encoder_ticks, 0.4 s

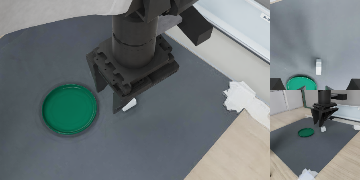R joints -7 112 83 -64 0 5, 307 -33 53, -3 1 -100, -20 -98 0, 42. Camera 116 -268 661, 33 31 -89, 68 -73 0
1969,3318,2995,1323,2046,2100,42

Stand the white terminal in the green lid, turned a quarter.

1953,3345,3050,1313,2047,2110,42
